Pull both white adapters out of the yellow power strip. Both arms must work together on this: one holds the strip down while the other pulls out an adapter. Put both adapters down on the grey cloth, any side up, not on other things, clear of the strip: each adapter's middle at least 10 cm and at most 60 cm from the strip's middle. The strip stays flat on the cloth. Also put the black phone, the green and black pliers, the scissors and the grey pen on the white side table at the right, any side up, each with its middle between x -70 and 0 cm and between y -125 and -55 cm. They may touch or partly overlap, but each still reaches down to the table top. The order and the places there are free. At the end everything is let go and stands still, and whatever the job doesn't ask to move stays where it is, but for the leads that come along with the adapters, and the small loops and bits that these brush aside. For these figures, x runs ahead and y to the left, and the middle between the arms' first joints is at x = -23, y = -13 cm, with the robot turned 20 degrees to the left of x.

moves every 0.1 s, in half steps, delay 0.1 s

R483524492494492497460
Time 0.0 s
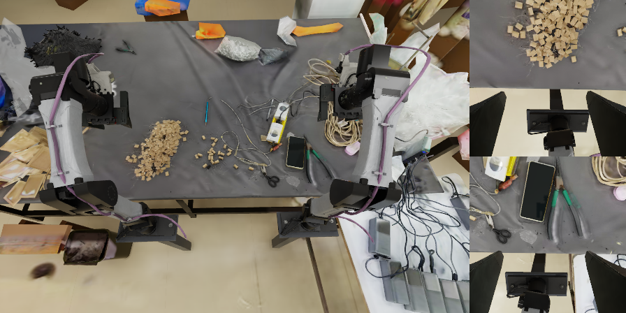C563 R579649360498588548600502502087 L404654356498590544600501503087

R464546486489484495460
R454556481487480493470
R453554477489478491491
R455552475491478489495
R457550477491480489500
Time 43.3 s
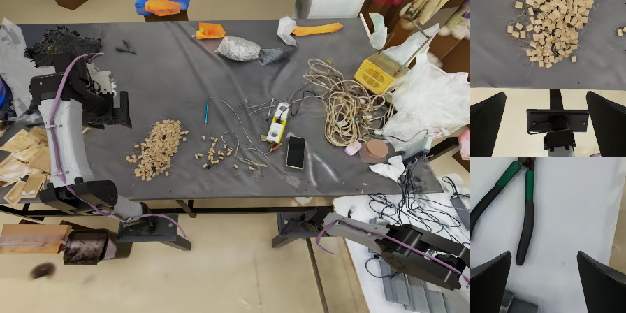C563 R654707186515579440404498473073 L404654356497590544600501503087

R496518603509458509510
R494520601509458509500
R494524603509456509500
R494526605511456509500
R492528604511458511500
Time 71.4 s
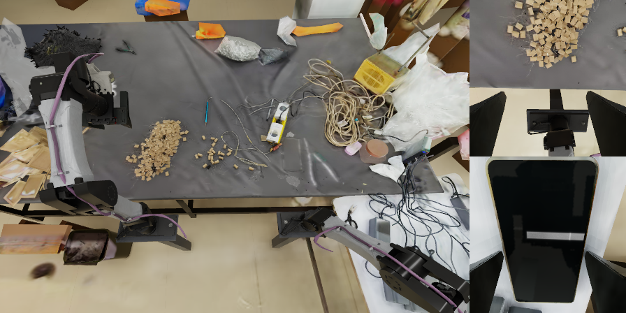C563 R637733192505597478401502485086 L404654356497590544600501503087

R477514489501506506500
R477492493501506506500
R480468498501506506500
R489444505
R496422498494502501500
R506422485488502497500
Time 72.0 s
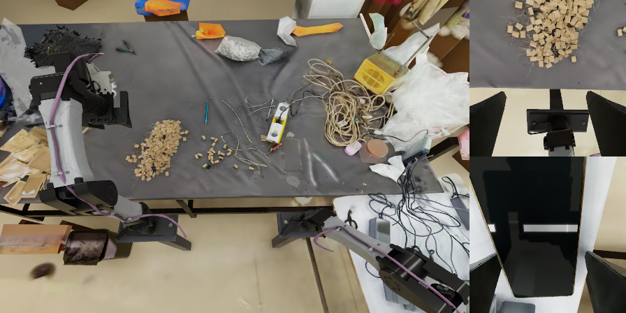C563 R633733195500599483401498488087 L404654356497590544600501503087

R509428477485500496500
R511438477485500494500
R510448481487500495500
R510450483487500495500
R510450483487500495500
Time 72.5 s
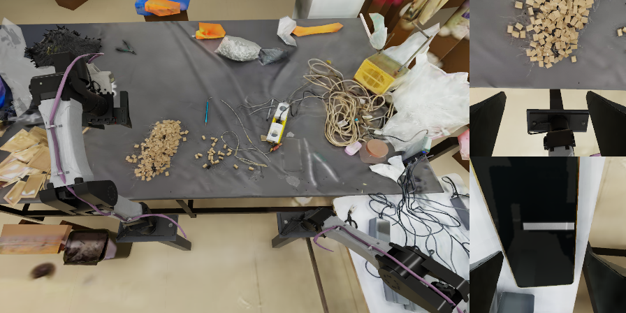C563 R633730195500598483401498488087 L404654356497590544600501503087

R510450483489500495500
R510450483489500495500
R510450483487500495500
R510450483487500495500
R510450483487500495500
R510450483487500495500
R510450483487500495500
R510452483489500495500
R510450483489500495500
R510456485489500495500
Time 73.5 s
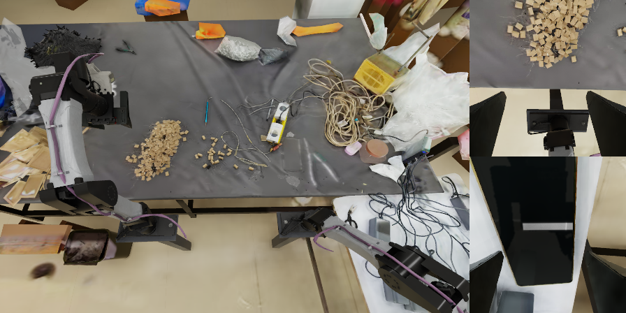C563 R633728195500598482401498488087 L404654356497590544600501503087

R509464487491500495500
R507468489492500497500
R507470489492500497500
R507470489492500497500
R507470489494500497500
R507470491494500497500
R507470489494500497500
R507470489494500497500
R507470489494500497500
R500444504494500497500 L512508515504502500500
R494418519494500497500 L526516531508502499500
R489402525491500495500 L535524538508502499500
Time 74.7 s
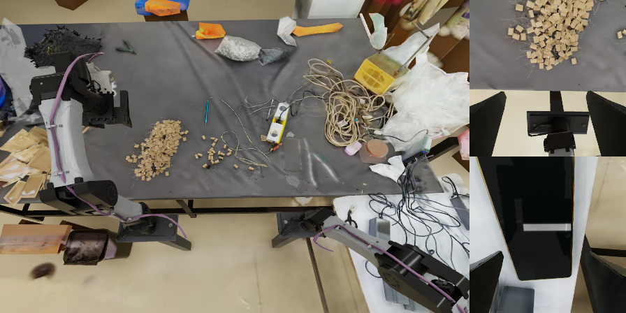C563 R633725195500598481401498488087 L404654358498589546600501503087

R489416546494494497500 L540524534506502499500
R488444568498486500500 L538522534508500499500
R490468584504480504500 L534522534508500499500
R499484595507472507489 L534524532508500501500
R503488596507466505489 L534524534508500501500
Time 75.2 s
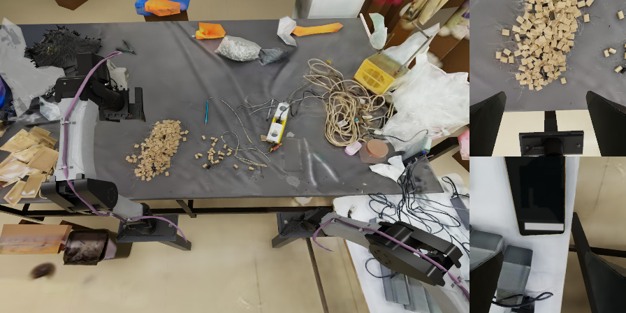C563 R631709204504597477401500484084 L412659367501585552600500499087

R503492598505464506493 L534526534508500501500
R503492598504464504500 L532526535508498501500
R506492600506464503500 L532528535506498501500
R507494596506464503500 L532530537506500501500
R505496598506464503500 L533532539506500501500
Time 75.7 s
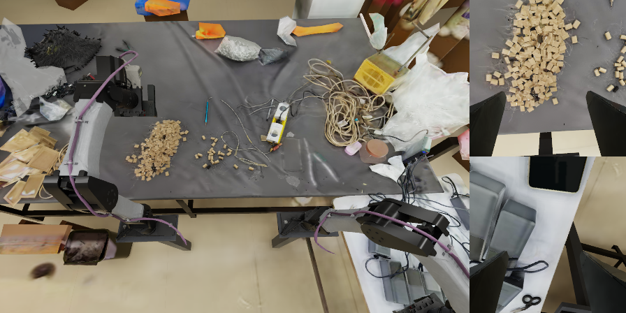C563 R632705222506597478406498465076 L420662376503580560600500496087

R504498602508464503500 L533540540504500500500
R504498602508464503500 L533540539502500500500
R504498602508464503500 L535540538502500502500
R502498602508464503500 L535538538504500502500
R500498601509466505500 L535538538504500502500
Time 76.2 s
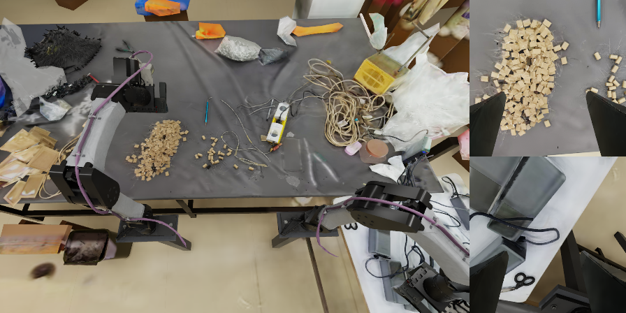C563 R634702240508598481416497446076 L427667385505575566600499493087

R500498601509466505500 L533540539504500502500
R500500601509466505500 L533542540504500502500
R499502599509466505500 L535542538504500502500
R497500599509468505500 L536542536504500502500
R497500599509468505500 L538542534504500504500
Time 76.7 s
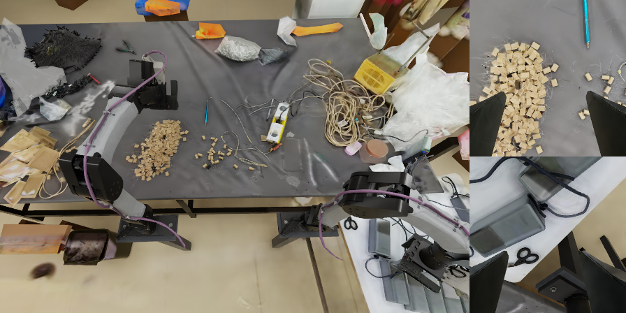C563 R635700259511598484431496428076 L435672395508570571600499490087

R497500599509470505500 L538542532504500504500
R497500599509472505500 L540542530504500504500
R495502599509472505500 L540542530504500502500
R493502597509474505500 L541542527504500502500
R491500598509474507500 L543544525506500503500
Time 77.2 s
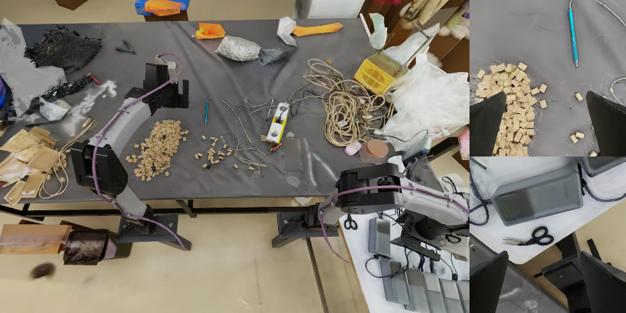C563 R637697277513598488449496414076 L444676402510564576599499487087

R489500598509474507500 L547544523506500503500
R493496595509474505500 L548544519504500504500
R493494593506474503500 L548544515504500504500
R491492594506474503500 L550542510504500502500
R491492594506474503500 L551542506502502502500
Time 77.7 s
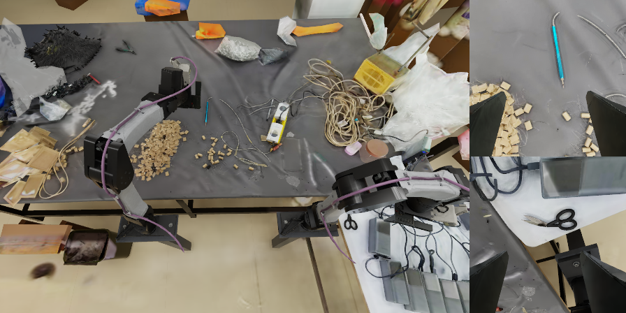C563 R635697296511599493468497405076 L454681408513558581599500484087

R484494592506474503500 L553540502502502502500
R477498593507472505500 L554540500502500502500
R472500592505474506500 L554540498502500502500
R466500588505474507500 L554538496502500502500
R462502587503474508500 L551538492502500502500
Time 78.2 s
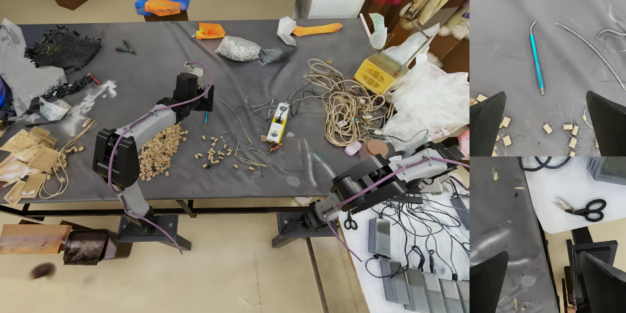C563 R631695314512599497489498401076 L467684409517553583598500480087

R459504583503474508500 L551538490502500502500
R453506582503474508500 L553536486502500502500
R447506579503474508500 L552536482502498502500
R444504577501474508500 L552534480502498502500
R440504571501474506500 L552534480502498504500
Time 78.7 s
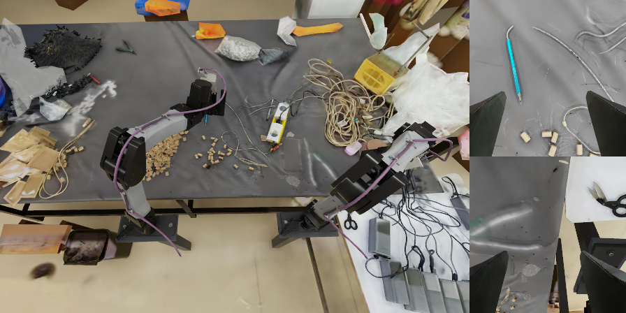C563 R621695330511599500510499400076 L479687407521549585597500476087

R435506568501474506500 L550534480502498504500
R435504564501474506500 L550534480502498504500
R433504562501474506500 L548534480502498502500
R431504562499474506500 L550534480504498502500
R431506562499474506500 L550532480504498502500
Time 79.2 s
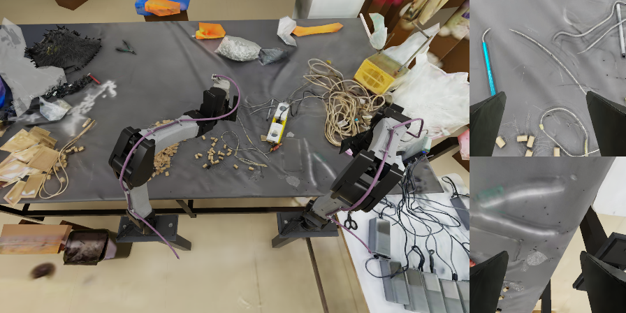C563 R608695343510599503530499405076 L492689403524545586596500473087

R431506562498474504500 L550534478502498504500
R431506562498474504500 L550534478502500504500
R431504562498474504500 L550528482504498502500
R430506560496474504500 L552522484506498499500
R428506561496474504500 L554518484506498499500
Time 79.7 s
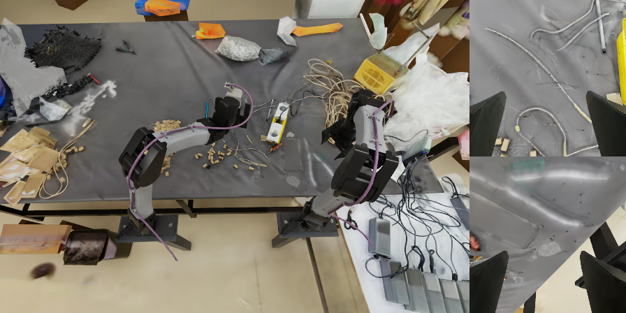C563 R594695355509599505550500413076 L503694398527542587595501470087

R428506559496474504500 L557512485508500499500
R428506559496474504500 L559506489510500497500
R428508559496474502500 L559502489510498497500
R428510557496474502500 L559506487510498499500
R428510557494472503500 L559508487510498499500
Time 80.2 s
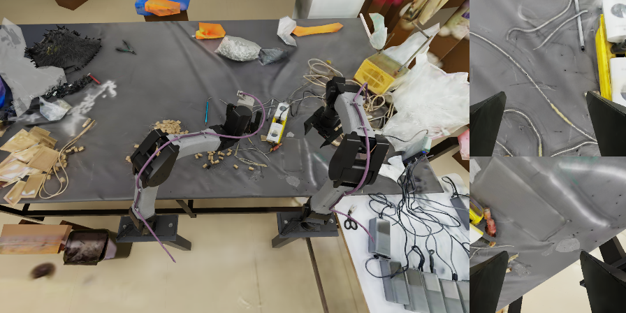C563 R580695368508599507566500425076 L514697394530539587594502467087

R428508557494472503500 L559510485510500497500
R428510557496472502500 L557512485508500499500
R428512555496470502500 L554516484506498499500
R426512555494468503500 L556518483506498499500
R426512555494466503500 L554518482506496497500
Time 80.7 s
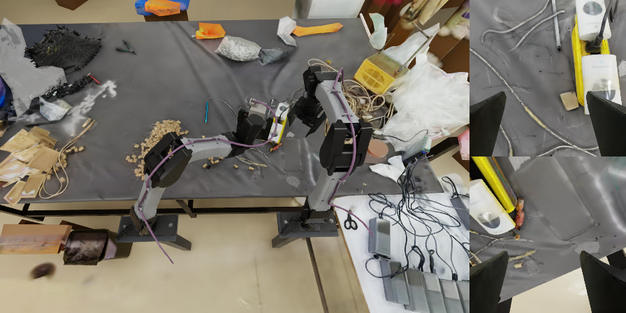C563 R566694380507599508578500437076 L526700390532535588593503464087

R426518555494464503500 L554522482504496498500
R427524551494466503500 L550522482504494498500
R435526546494468503500 L546520483504494498500
R447526532494474503500 L535516488504494498500
R462534520491480505500 L529516489504494498500
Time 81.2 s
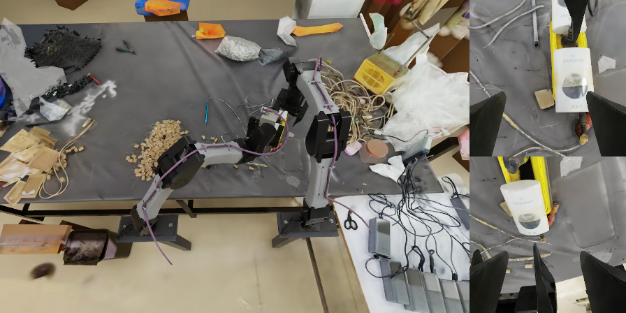C563 R553695391505599509588499453076 L536705386533534588593503464087

R471542511487484506500 L525514491502494498500
R475546507485486508500 L525514491
R474546503483488508500 L523512491
R476538501485490508500 L519514492
R476534503489490507500 L517514494
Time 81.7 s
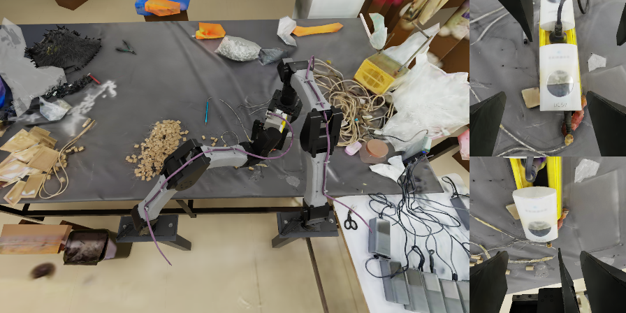C563 R550700394503600504591499458076 L540707384533533589593502464087

R478534503489490507500 L515514494
R478534503489490505500 L515514492
R478536501489492505500 L515514492
R480532500489492505500 L513512492
R480524498491492505500 L509510495
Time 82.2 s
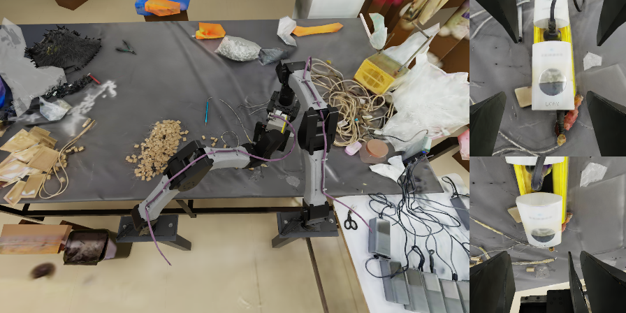C563 R549703395502600501591498460076 L542709383533533589594502465087

R482520498493492505500 L506508497
R483518496494492505500 L506506497
R483520494493494505500 L506506497
R483520494492494503500 L506506497
R483520494492494503500 L506506497
R483520496494494503500 L506506497
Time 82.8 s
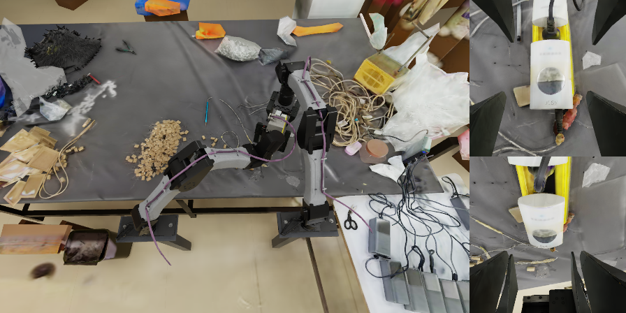C563 R549704395501600500592499460076 L543709383532533589594502465087

R483520496494494503500 L504506498
R485520494492494503500 L502506500
R485520492492494503500
R483520496493494505500
R485520494493494505500
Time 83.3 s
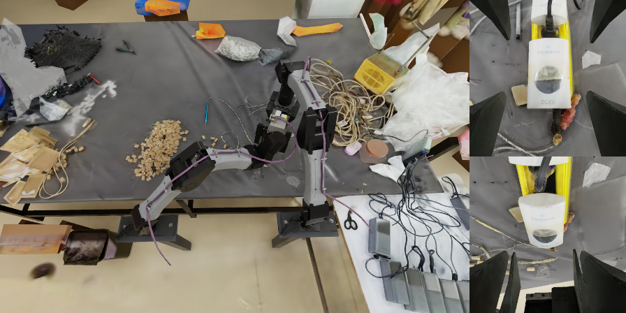C563 R548704395501600500592499460076 L543710382531533589594503466087

R485520496494494503500
R485520496494494503500
R485520494492494503500
R485520492492494503500
R485520494492494503500
R485520494492494503500
R485520496494494505500
R485520496493494505500
R485520492492494503500
R485520494492494503500
R485520494492494503500
R485520496494494503500
R485520496494494503500
R489540493492494503500 L507518509
R491560493492492503500 L514536518
R491558489490492503500 L510536517
R494554483490492503500 L508538517
R493550489492494503500 L510524517
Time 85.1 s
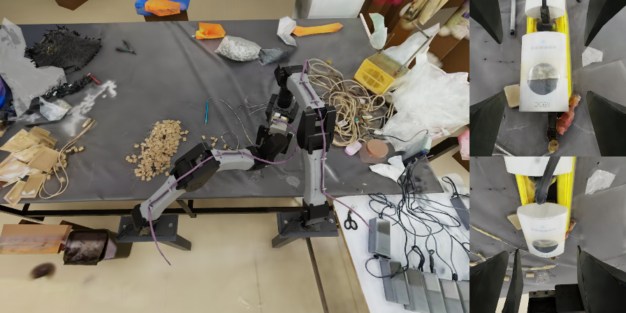C563 R548709396501600500592499461076 L545716383531534589594504466087

R494548485490494503500 L512518519
R495536489492494503500 L506516515
R495536489492494503500 L502516516
R493538489492496503500 L500512516
R492540487492496503500 L502510518
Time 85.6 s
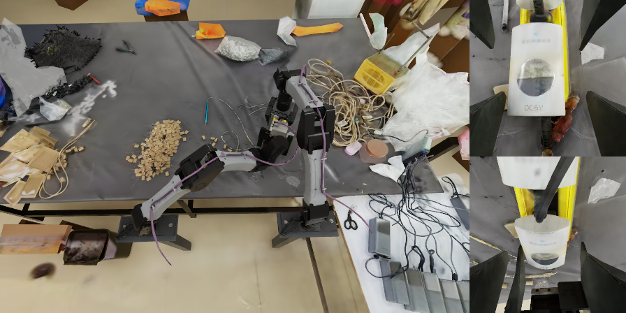C563 R548713396501600500592499462076 L547721384531533589594503466087

R492540487492496503500 L500512518
R494540485492496503500 L500514518
R494538487492496503500 L498514518
R494530485492496503500 L498508516
R492524487492496503500 L498502514
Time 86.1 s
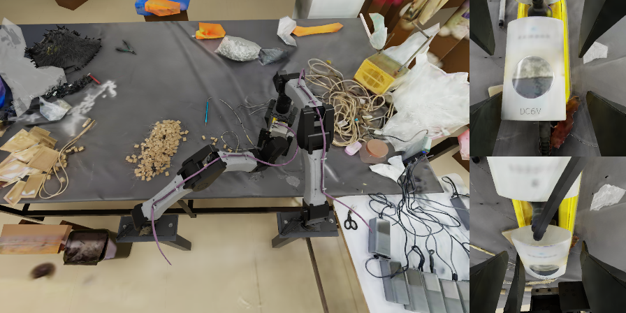C563 R548717396501600499592499462076 L548724385530533589594503467087

R492522487493496505500 L499496512
R493520489493496505500 L499496512
R493522489492496503500 L499498510
R493522489492496503500 L499500506
R493522489492496503500
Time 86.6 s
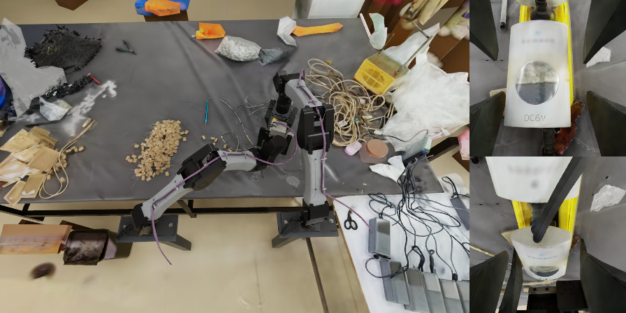C563 R548717396501600499592499462076 L547724387531533589594502467087

R493520489492496503500
R493520489492496503500
R493522489492496503500
R493520489492496503500
R495522489492496503500
R493520489492496503500
R493520489492496503500
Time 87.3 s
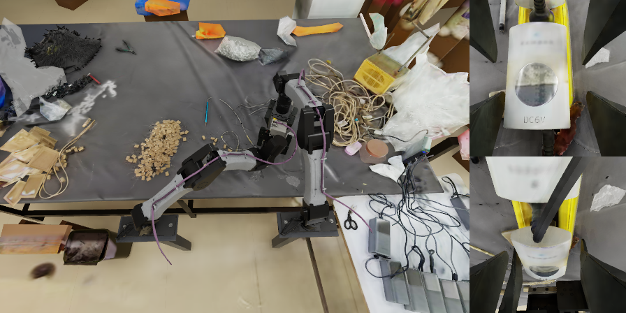C563 R548717396501600499592499462076 L548724387532533589594502466087

R493522489492496503500
R493520489492496503500
R493520489493496505500
R493520489493496505500
R493522489492496503500
R493520489492496503500
R493520489492496503500
R493520489492496503500
R493520489492496503500
R495522489492496503500
R495520489494496503500
R497520490494496503500
R497520490494498501500
R497516494
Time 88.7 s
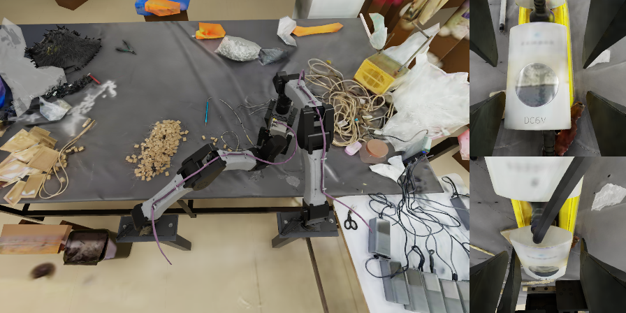C563 R548718395500600498593499462076 L548724387532533589594502466087

R497516494
R497516494
R497516494
R497516494
R497516494
R497516494
R497514494
R498508496
R498504498
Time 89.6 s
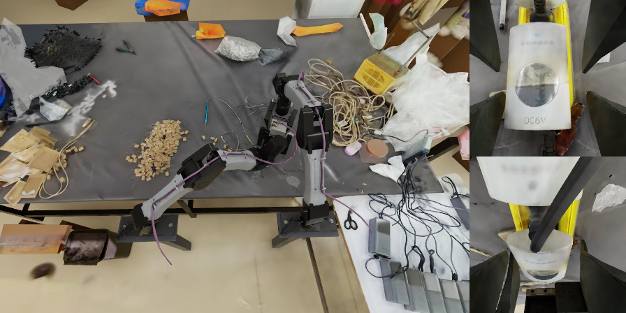C563 R548719394501600497593498463076 L548724387532533589594502466087

R498504498
R498504498
R498504498500498502460 L500500500500498500460
R496504500500498502460 L500500500500498500460
R498502498500498500460 L500500500500498500460
R498502498500498500460 L502500500500500500460
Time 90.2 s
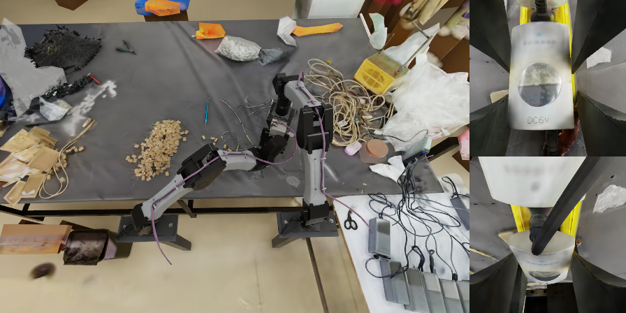C563 R548720394500600497593499463054 L547724387531533589594503466064

R498502498500498500460 L502498500500500500460
R498502498500498500460 L502500500500500500460
L493528493497500506490
L482556488492502515490
L482560486492502515490
R498492500502500502490 L474586481486502522490
R498484502 L465612476483502528490
R496482502 L465614476483504528490
R496472504506500503490 L465612476483502526490
R495462509508500503490 L463612476485502526490
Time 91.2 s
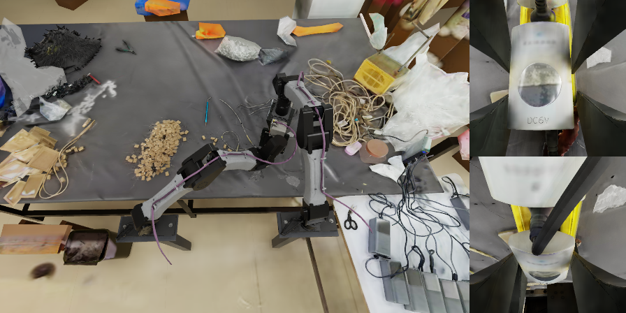C563 R548720394500600497593499463054 L547724387531533589594503466064

R495452509511500505490 L463612476485502526490
R495444513515500504490 L463612476485502526490
R494434515517500506490 L463612476485502526490
R494424515519500506490 L463612476485502526490
R494424515519500506490 L463612476485502526490
R492418517521502506490 L463612476485502526490
R492412519523502507490 L463612476485502526490
R492406521523502507490 L463612476485502526490
R490400521525502507490 L463612476485502526490
R491396525527502509490 L463612476485502526490
R491390527529502509490 L463612476485502526490
R491388527529502509490 L463612476485502526490
R491388527529502509490 L463612476485502526490
R491388527529502509490 L463612476485502526490
R491388527529502509490 L463612476485502526490
R489390527529502509490 L463612476485502526490
R491392527529502509490 L463612476485502526490
R491398527529502509490 L463612476483502526490
R491428525523502507490 L463612476483502526490
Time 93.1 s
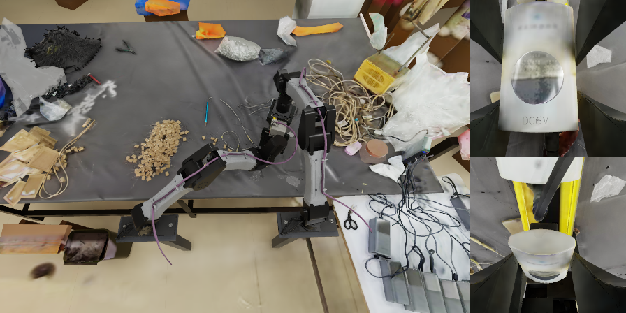C563 R548711395499600502593502464054 L547724387531533589594503466064

R493478513509504505490 L465612474485504526490
R498508504 L465612474485504526490
R500510502 L465612474483504528490
R500510502 L465612474483504528490
R500512502 L465612474485504526490
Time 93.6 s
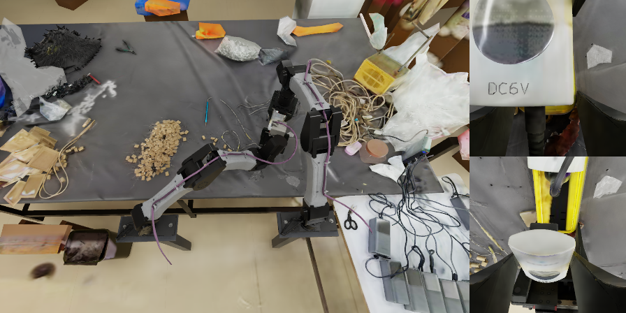C563 R547704397496599510593507465054 L547724387531533589594503466064

R500510504 L465610474485504526490
R500510502 L463612474483504528490
R500510502 L465612474483504528490
R500512502 L465612474485504526490
R500510504 L465610476485504526490
R500510502 L465612474483504528490
R500512504 L465612474483504526490
R500512502 L465610474485504526490
R500512502 L465612474485504526490
R500510502 L465612474483504526490
R500510502 L463612474483504528490
R500510504 L465612476485504526490
R500512504 L465612476485504526490
R502512502496504498490 L474584481488502519490
R502514500496504496490 L482554486491502513490
R502514500496504496490 L487540489495502509490
R504518498494504497490 L494514497498500504490
R504520498493502495490 L500488502502500498490
R504520500493502495490 L506474503503500494490
